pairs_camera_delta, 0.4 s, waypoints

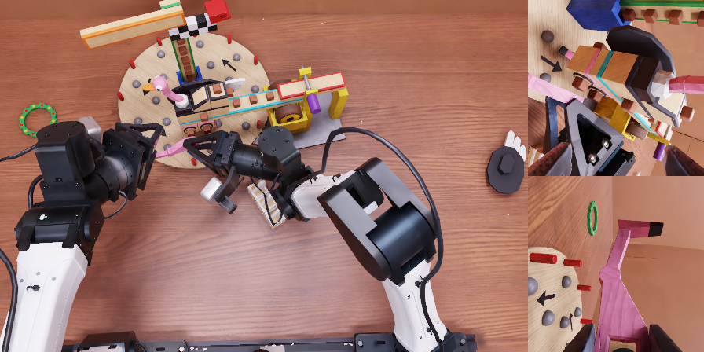R -133 -53 844, -96 -23 19, -11 -30 -95, 28. L -181 -55 736, 40 -49 78, 30 -73 -61, 49. Camera 895, 1 -33 -95

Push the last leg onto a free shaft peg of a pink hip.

R: position x=+1 y=-5 z=+2 rotation rx=+0.0 ry=+0.6 rz=+1.7 grip=-28 | L: position x=+0 y=+0 z=+0 rotation rx=+0.0 ry=-0.1 rz=+0.1 grip=-1
